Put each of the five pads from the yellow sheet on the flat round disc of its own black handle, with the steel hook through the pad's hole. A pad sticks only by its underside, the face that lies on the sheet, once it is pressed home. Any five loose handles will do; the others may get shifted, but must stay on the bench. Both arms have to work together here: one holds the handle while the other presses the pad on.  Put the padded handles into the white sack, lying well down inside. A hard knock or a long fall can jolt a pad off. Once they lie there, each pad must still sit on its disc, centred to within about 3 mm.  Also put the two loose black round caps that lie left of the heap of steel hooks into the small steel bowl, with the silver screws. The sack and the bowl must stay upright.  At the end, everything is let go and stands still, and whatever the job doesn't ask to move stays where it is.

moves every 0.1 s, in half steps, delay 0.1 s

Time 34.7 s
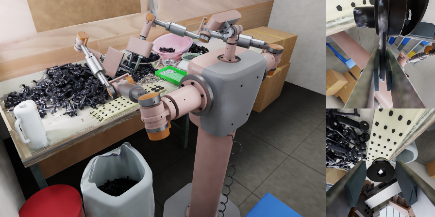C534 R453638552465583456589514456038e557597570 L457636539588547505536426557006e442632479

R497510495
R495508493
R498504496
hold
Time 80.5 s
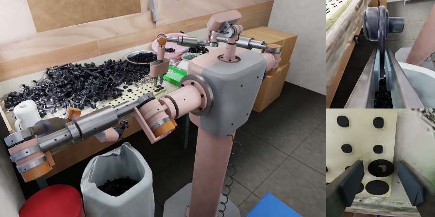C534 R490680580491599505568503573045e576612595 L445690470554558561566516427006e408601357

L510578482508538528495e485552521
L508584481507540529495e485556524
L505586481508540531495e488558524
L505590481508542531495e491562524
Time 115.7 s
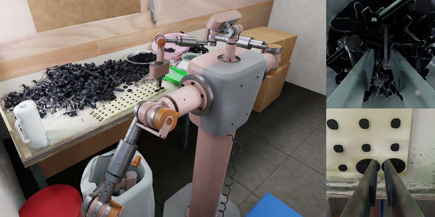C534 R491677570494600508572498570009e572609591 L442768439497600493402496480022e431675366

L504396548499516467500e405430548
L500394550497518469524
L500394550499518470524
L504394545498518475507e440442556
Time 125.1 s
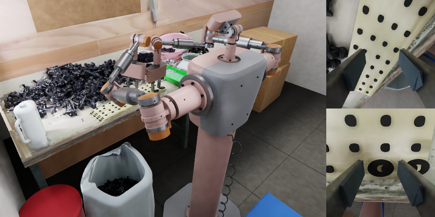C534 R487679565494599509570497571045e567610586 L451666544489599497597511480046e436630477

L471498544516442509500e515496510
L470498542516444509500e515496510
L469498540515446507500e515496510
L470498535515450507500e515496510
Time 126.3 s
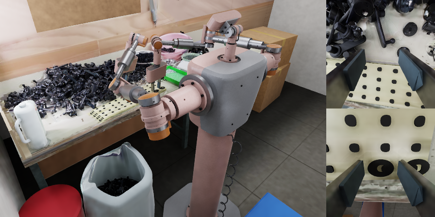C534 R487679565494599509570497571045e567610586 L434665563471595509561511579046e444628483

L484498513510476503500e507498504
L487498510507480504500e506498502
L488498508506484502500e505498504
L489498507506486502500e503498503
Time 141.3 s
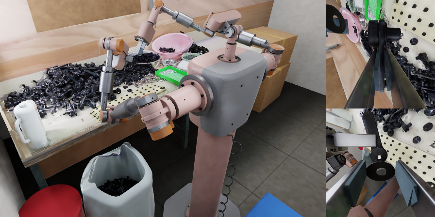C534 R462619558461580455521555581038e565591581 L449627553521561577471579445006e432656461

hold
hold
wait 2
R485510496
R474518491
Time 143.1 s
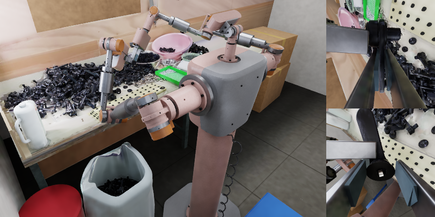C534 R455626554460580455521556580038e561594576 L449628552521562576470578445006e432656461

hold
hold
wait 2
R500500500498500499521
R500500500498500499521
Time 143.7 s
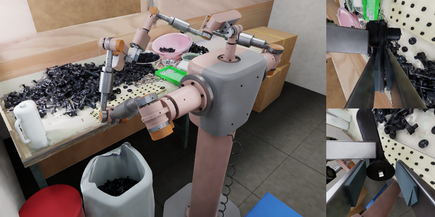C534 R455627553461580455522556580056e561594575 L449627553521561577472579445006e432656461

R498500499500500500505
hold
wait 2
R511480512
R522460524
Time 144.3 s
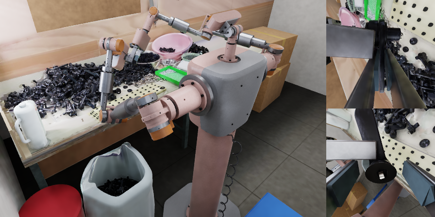C534 R456626553461580455522556580059e562594577 L449627552521561576471579445006e432656461

R541474529505506497495
R557498532509510492495
R542508522508504494494
R531530519509506492494
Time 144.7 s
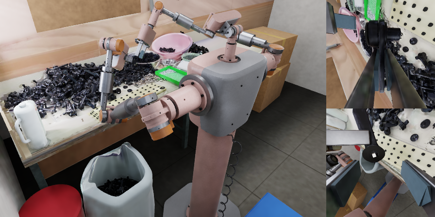C534 R465622559462583459528552581052e567594584 L449627552521561576471579445006e432656461

R533552517512510489494
R537562518513512488495
R524540512509508492500
R524538512509506492500
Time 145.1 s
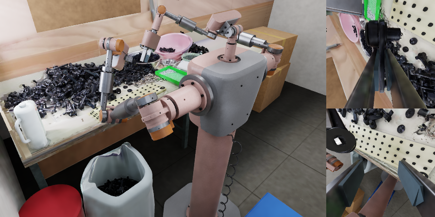C534 R471633562467589468538543582045e572598590 L449627552521561576471579445006e432656461

R533552517512510489500
R537560521513512488500
R524540512509506492500
R524538512509506492500
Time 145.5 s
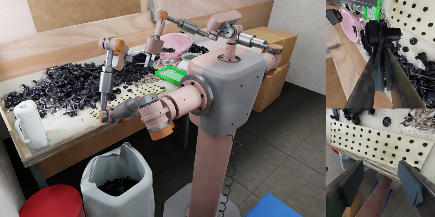C534 R477643565471593479547533582045e575601593 L449627552521561576471579445006e432656461

R531552516512512489500
R537560518513512488500
R525538511508506491500e509498508
R524538512509506492500e508496506
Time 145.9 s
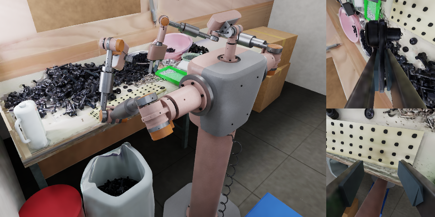C534 R483653568478597487555523581045e577603595 L449627552521561576471579445006e432656461

R533554517513512488500
R537560518514512486500
R524538512509506492500
R524538512508506491500
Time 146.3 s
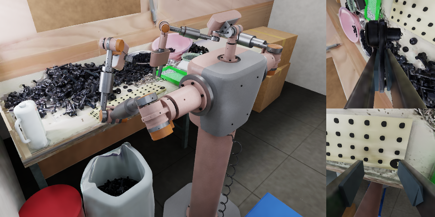C534 R490663571484599497563512577045e578604596 L449627552521561576471579445006e432656461

R530548514509510489500
R530548514511510491500
R525538511509508492500
R513522506505502494500
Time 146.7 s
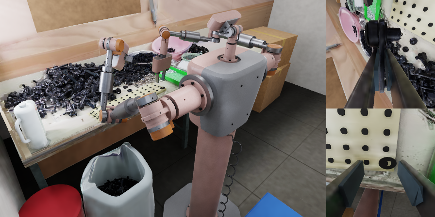C534 R495670574490599504568504573045e579606597 L449627552521561576471579445006e432656461

R507520504
R506522502501502498500
R504522501
R504518501501502498500
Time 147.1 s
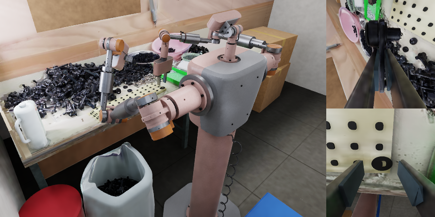C534 R496674574492600505568501573045e579608597 L449627552521561576471579445006e432656461

R503512500
R500510500
R500510500
R500512500
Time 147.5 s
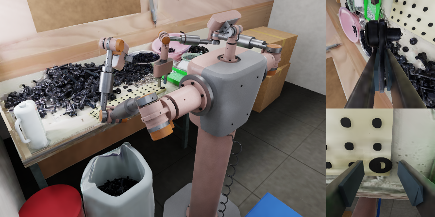C534 R497677574493600506569501572045e579609597 L449627552521561576471579445006e432656461

R500512500
R500510500
R500506500
hold
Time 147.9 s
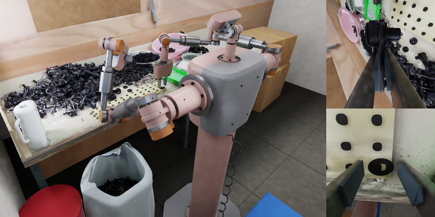C534 R497679574493600506569501572045e579610597 L449627552521561576471579445006e432656461

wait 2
L501504498e498502496
L504510495498502499495e490504487
L506522490497504497495e478504474
L509534484494506495495e467506459
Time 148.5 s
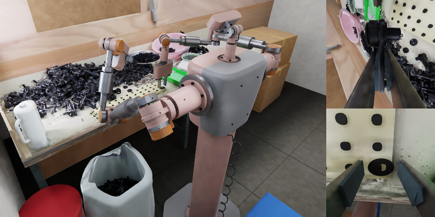C534 R497679574493600506569501572045e579610597 L450628552523561576471579446006e429656458

L513546475489508491495e458504447
L516558466488510487495e452504433
L517568454484510484495e446502421
L522578440478508479495e444496411
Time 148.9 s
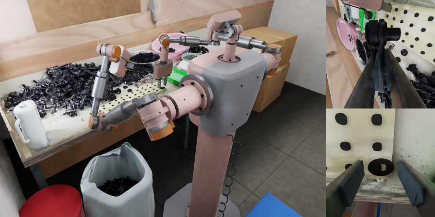C534 R497679574493600506569501572045e579610597 L454639545534565568474576441006e420656445

L524584428474506475495e443490400
L525586417469504471495e445482391
L527586405466500466495e449476384
L526582394463496461495e452468376
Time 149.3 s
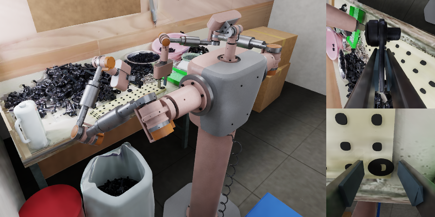C534 R497679574493600506569501572045e579610597 L461657528551568553489566426006e409653423

L524576387458490457495e459458374
L523564386453482453495e466448375
L519552388452476452495e474438376
L509542393450470450495e483430381
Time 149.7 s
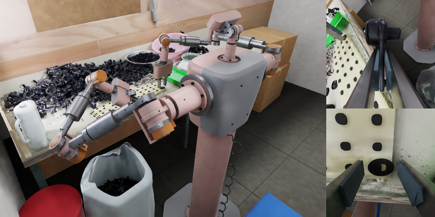C534 R497679574493600506569501572045e579610597 L467669505569561539518538409006e402643398

L501532402449464452495e490424387
L494524414449458455495e498420397
L486518426451454456495e505416405
L477516437454452459495e511416415
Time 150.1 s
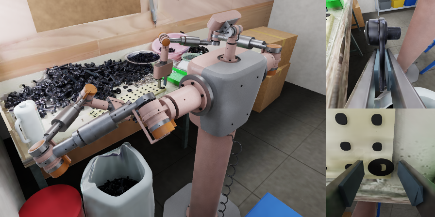C534 R497679574493600506569501572045e579610597 L466674486577547543554486417006e402625374

L470516446456450463495e516416425
L462516452457450467495e520420436
L459518458462452471495e521424447
L457518464465456476495e520432457
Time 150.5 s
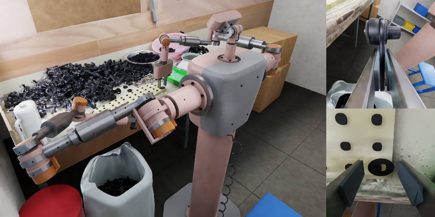C534 R497679574493600506569501572045e579610597 L460677478572543555570454445006e404611363

L459516468471462481495e520442467
L467514475478468486495e518452473
L476512479482476490495e513466482
L485506487491488495495e509480489
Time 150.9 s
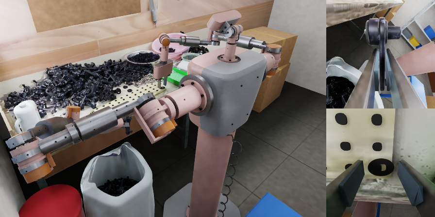C534 R497679574493600506569501572045e579610597 L453680472562546563574438472006e408602357

L494502495e503494497
hold
hold
hold
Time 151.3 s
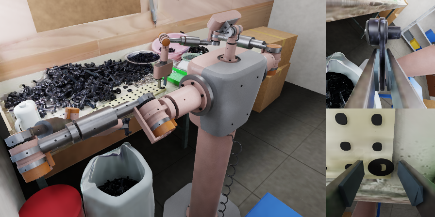C534 R497679574493600506569501572045e579610597 L452680472562546563573437474006e408600356

hold
L500502500e500500500
L503508497499502502495e499504502
L505516494499506502495e496508505
L506526490497508503495e495514506
L509534486496510505495e494518508
L510540482495512506495e492522509
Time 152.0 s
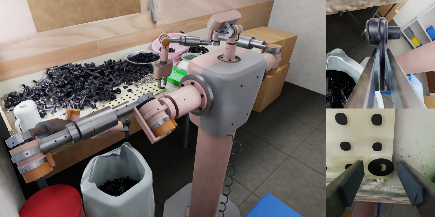C534 R497679574493600506569501572045e579610597 L453685469564549559574438472006e407602357

L511548478494514508495e493526512
L512556476492516509495e491532514
L511562475492518509495e490538515
L509568471493520512495e490540518
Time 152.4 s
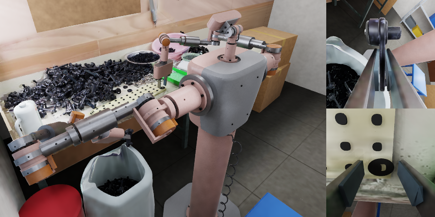C534 R497679574493600506569501572045e579610597 L455696464567556549574441467006e406609360

L507574470491522514495e492544519
L503578469490522515495e493548518
L501582467490520515495e496552517
L497586466489520517495e497554519
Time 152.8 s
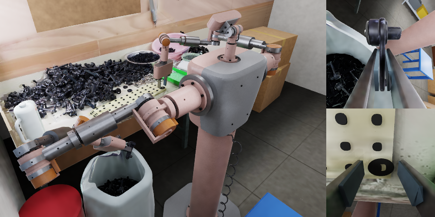C534 R497679574493600506569501572045e579610597 L456713457566567534574447460006e404618363

L494590466487522518495e499558520
L490590468489522519495e503560518
L486590470490520521495e506560515
L482592472491518524495e508562515
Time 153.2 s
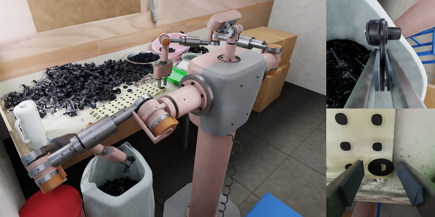C534 R497679574493600506569501572045e579610597 L452734449558580516575455452006e405632367

L478590476489516525495e511562515
L474588478489516525495e514564514
L473586482492514525495e518564513
L470582486492512528495e522564511
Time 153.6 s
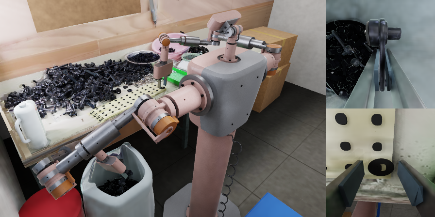C534 R497679574493600506569501572045e579610597 L445752445542591504578467447006e408645370

L468578489492512528495e525564511
L468574491494510529495e526562509
L465568494496508530495e530560507
L467560499497506529495e533560507
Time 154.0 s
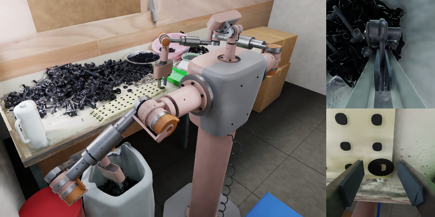C534 R497679574493600506569501572045e579610597 L438766443523597498580480443006e413656371

L468554504497504529495e535558506
L469548505497504529495e536556507
L472542505500502528495e536552504
L474536507500500528495e537546502
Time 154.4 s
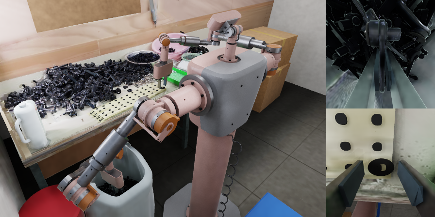C534 R497679574493600506569501572045e579610597 L431776444501600497582497442006e420667372

L475530508501500527495e537544502
L477524509502500525495e538542501
L481518507502498523495e537538500
L482514509502498523495e536534501
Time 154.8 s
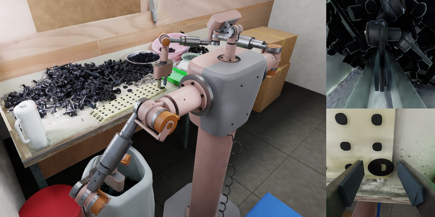C534 R497679574493600506569501572045e579610597 L425781446482598498581514443006e427675372

L485510508503498521495e534532500
L488506508503498518495e533528499
L491504505501498517495e528524500
L492502506503498515495e526520501
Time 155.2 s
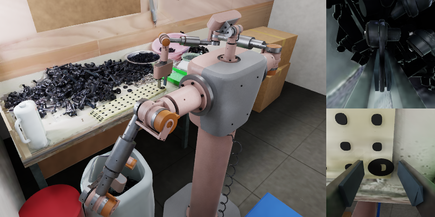C534 R497679574493600506569501572045e579610597 L421782448468595499579527445006e434681372

L495500506503498513495e521516500
L497500503501498508495e517512499
L497500503500500506495e511508499
Le507504498
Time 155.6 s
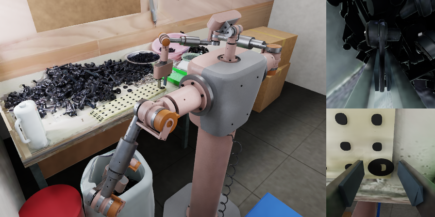C534 R497679574493600506569501572045e579610597 L420782448461592500578533447006e437684372

Le501502498
hold
hold
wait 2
L500500500502500501516
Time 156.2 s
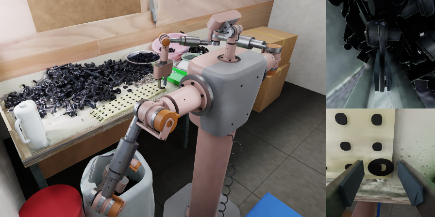C534 R497679574493600506569501572045e579610597 L420782448461592500578533447006e438684372

L500500500502500501516
L501500498500500500505
hold
hold
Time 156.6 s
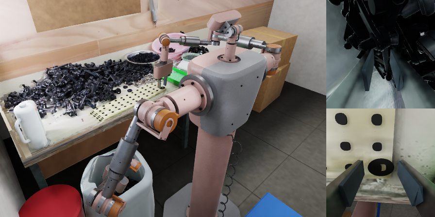C534 R497679574493600506569501572045e579610597 L420782448460592500578534447022e438684372

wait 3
L513470500
L526438501
L532422496497492487500
L535416490495486475500e485484490
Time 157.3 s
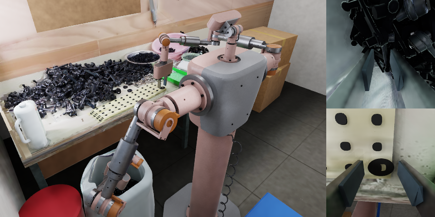C534 R497679574493600506569501572045e579610597 L426772447464593497581529449022e436682371

L532414487496484471500e480480493
L532414487496480468500
L529414488496482468524
L526414488495482469524
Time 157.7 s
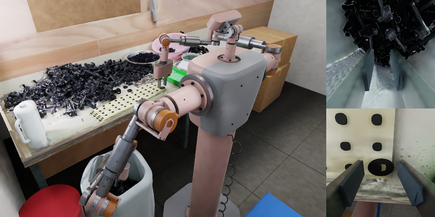C534 R497679574493600506569501572045e579610597 L433754444488599490591507459040e432678370

L529410490492480469507
L531406497493478471500
L533400507492478475500
L534396516488478480500
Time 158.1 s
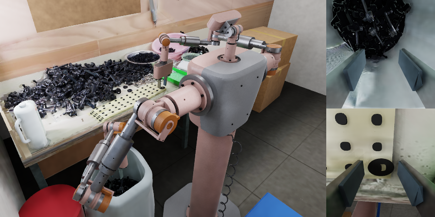C534 R497679574493600506569501572045e579610597 L440735442512598483596484476046e423671375

L532394527486478488500
L530396533484480494500e415408580
L529396534484482497500e454456589
L533398541483480496500
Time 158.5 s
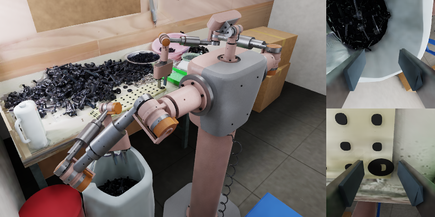C534 R497679574493600506569501572045e579610597 L447713448522594474597476496046e410659390

L536400544484480494500
L536400544484482494500
L535398542483480496500
L535398542483480496500e485450586
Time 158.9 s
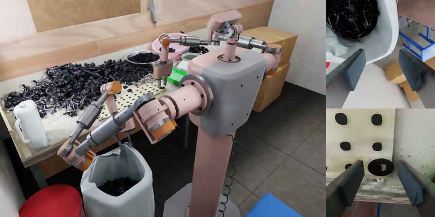C534 R497679574493600506569501572045e579610597 L455693456530589465595474517046e407654409

L536400544484480494500e486442579
L535400542484480494500
L536400541484480494500
L536400541483480496500
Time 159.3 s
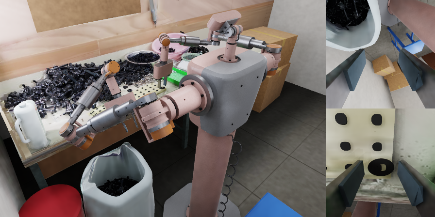C534 R497679574493600506569501572045e579610597 L463672464540582460589474536046e405644424

L519440524491490498500
L504482508
hold
hold
